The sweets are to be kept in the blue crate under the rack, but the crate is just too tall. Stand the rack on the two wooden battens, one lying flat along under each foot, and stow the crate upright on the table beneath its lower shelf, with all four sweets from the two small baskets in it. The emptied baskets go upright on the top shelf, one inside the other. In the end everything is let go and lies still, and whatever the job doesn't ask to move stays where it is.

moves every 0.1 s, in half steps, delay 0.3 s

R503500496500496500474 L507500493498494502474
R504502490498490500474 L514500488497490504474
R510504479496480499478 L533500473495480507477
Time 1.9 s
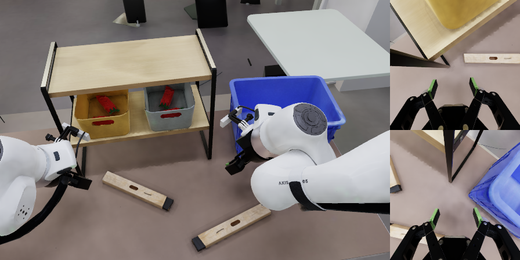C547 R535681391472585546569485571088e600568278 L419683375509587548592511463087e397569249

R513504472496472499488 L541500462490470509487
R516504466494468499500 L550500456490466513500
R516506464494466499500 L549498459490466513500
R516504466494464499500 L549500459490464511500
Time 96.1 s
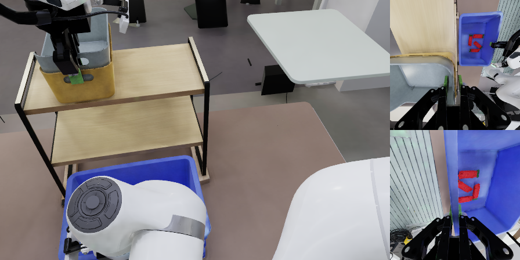C547 R473671317496597523481476595015e585570276 L445595375498600508519508402029e405571268

R498498514 L500484500
R497498530 L501462496
R495498540500498502490 L501446496
R494498550 L498440489
R492498549 L494444485
R489498553 L488452476500500502530
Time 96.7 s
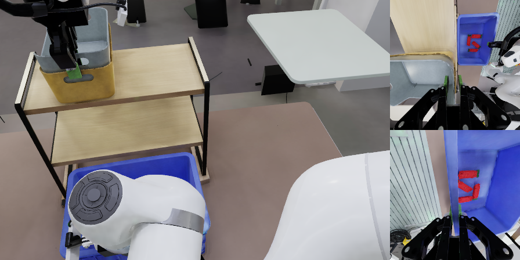C547 R473671322496597523481476595015e584570279 L445588374498600508519509402029e406572271

R486496559 L483458469500500502530
R486496561 L477470458500500502528
R486496559 L472476451500500500518
R488496559 L470480448500500500509
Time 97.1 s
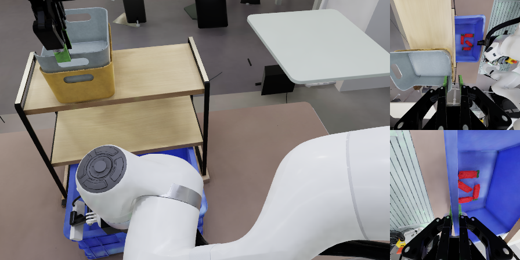C547 R471671332495597523481476595015e582570283 L444579371498600508519508402037e407573274

R488496559 L470484450
R486496561 L481492466
R486496559 L487496480
R487496557 L495500493
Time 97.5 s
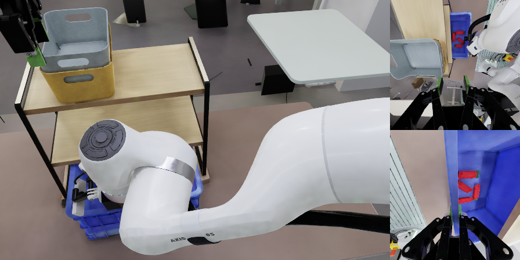C547 R469671345495597523481476595015e578572292 L438573360498600509519509402060e404571267

R490496551
R492496535
R493496527
R494496523
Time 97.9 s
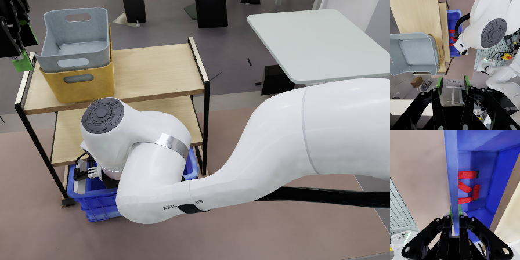C547 R466672357495597523481476595015e575574300 L436572357498600508519509402060e402570263

R494496523
R495496519
R498496514
R498496514
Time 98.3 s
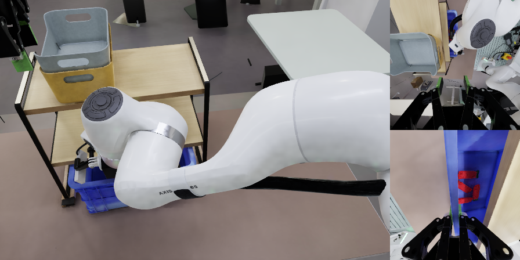C547 R465672363495597523481476595015e574576304 L436572357498600508519509402060e402570263

R498496510
R497498508
R497500506
R497502508500498498514
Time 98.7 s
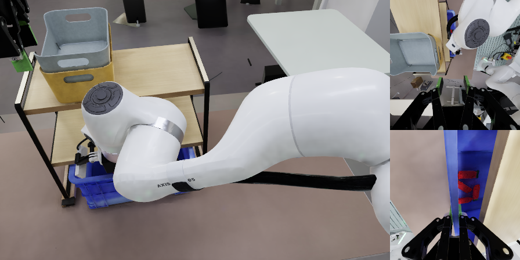C547 R465672366495597523481476595015e573576306 L436572357498600508519508402060e402570263

R499504508500498498513
R499502504500500498512
hold
hold
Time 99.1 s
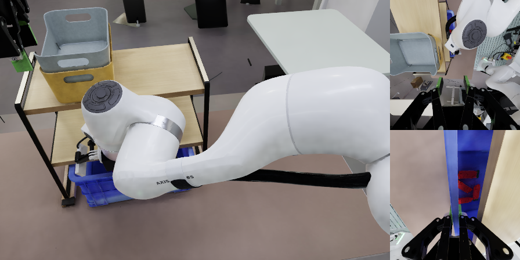C547 R464672368495597523481476595019e572577307 L436572357498600508519508402060e402570263

hold
hold
hold
R501492496
R501484494
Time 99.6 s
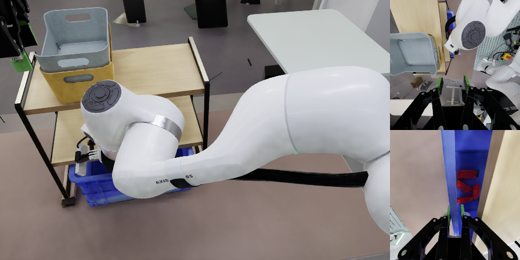C547 R464672368495597524481476595027e572577308 L436572357498600508519508402060e402570263

R502464486
R506448479
R510458465508500501473
R512478453517500505473
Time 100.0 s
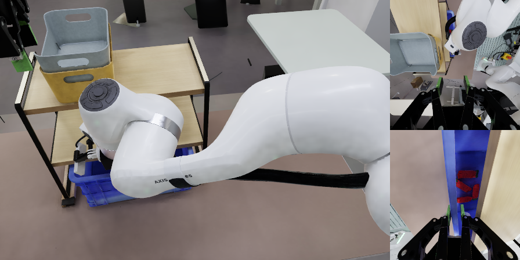C547 R464670368496597524481476595027e572577306 L436572357498600508519508402060e402570263

R511514459519500505477
R508530475517500505487
R500530510510500502500
R496522526
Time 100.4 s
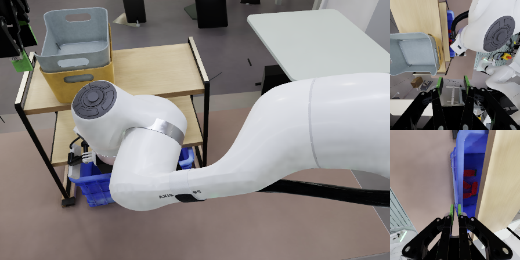C547 R465663360494595531481468593009e575574299 L436572357498600508519508402060e402570263

R494508521
R495502517
R495498517
R496498522
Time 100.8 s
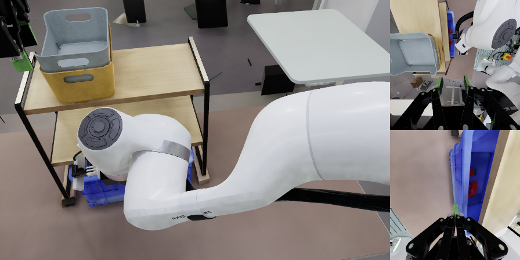C547 R466668362493593537482463591000e576573297 L436572357498600508519508402060e402570263

R497500520
R498500514
R498500514
R497500516
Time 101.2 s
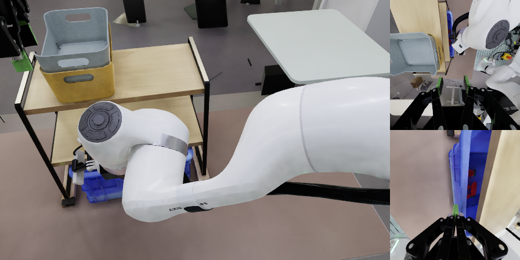C547 R465668365493593537482462591000e575574300 L436572357498600508519508402060e402570263

R499500516
R500500512
R499500506
hold
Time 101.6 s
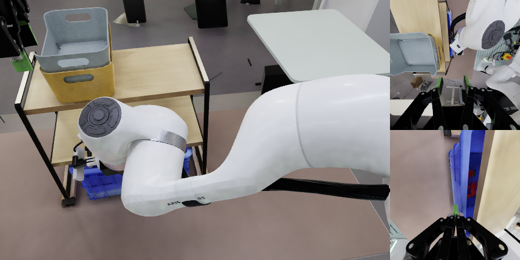C547 R464668368493593537482462591000e574575302 L436572357498600508519508402060e402570263

hold
hold
R503496492
R505494483
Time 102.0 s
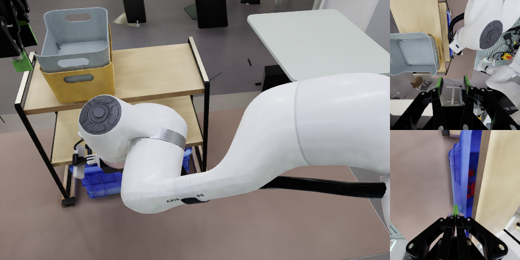C547 R464668369493593537482462591000e574575302 L436572357498600508519508402060e402570263

R511484459
R514478441
R514466439500502500540
R514462450498502500540
R513456456498500500540
R511454455498500500540
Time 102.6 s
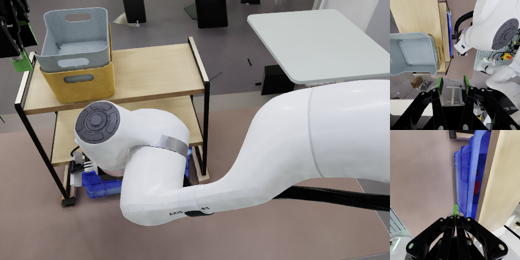C547 R465664360493592537482462591002e576573296 L436572357498600508519508402060e402570263

R512456453500500500538
R511460457500500500529
R509472471500500500520
R507484481498500500510
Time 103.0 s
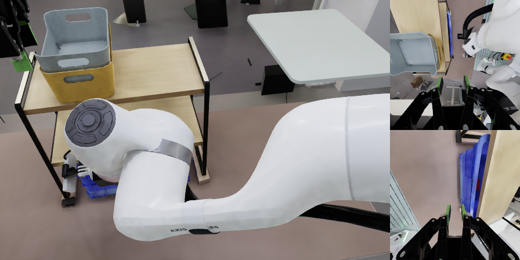C547 R467655351493593537482462591036e580571288 L436572357498600508519508402060e402570263

R503496492
R503500496
hold
hold
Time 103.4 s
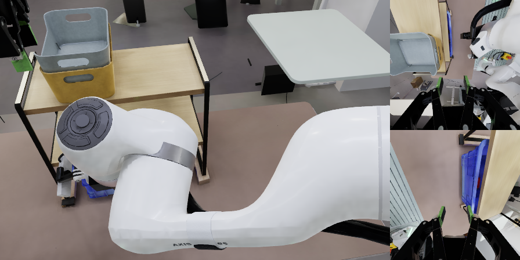C547 R468649346493593537482462591061e583570283 L436572357498600508519508402060e402570263

hold
hold
hold
hold
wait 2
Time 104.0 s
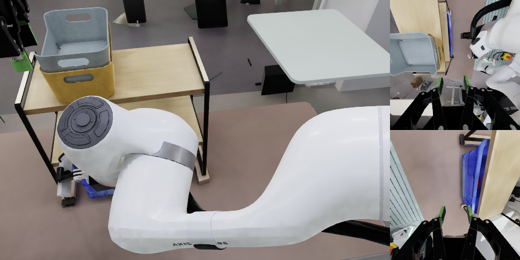C547 R468649345493593537482463591060e583570283 L436572357498600508519508402060e402570263

hold
hold
hold
hold
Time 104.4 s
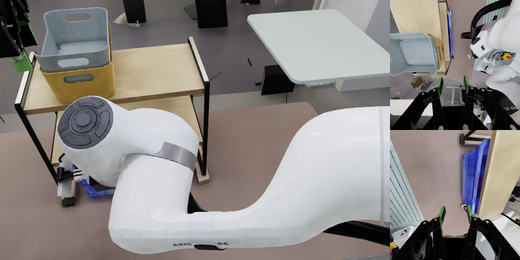C547 R468649345493593537482463591060e583570283 L436572357498600508519508402060e402570263

hold
hold
hold
hold
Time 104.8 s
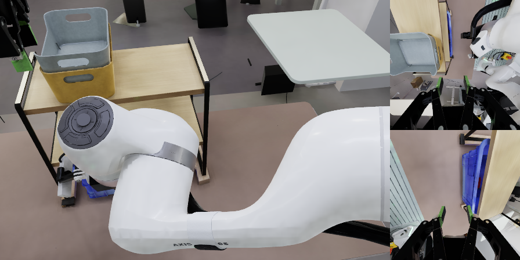C547 R468649345493593537482463591060e583570282 L436572357498600508519508402060e402570263

hold
hold
hold
hold
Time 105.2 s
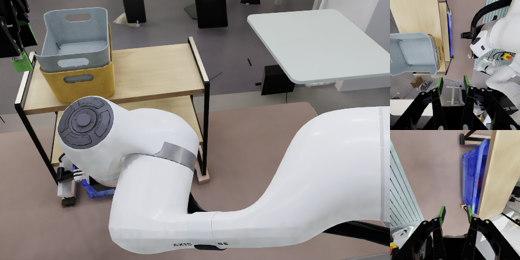C547 R468649345493593537482463591060e583570282 L436572357498600508519508402060e402570263

done
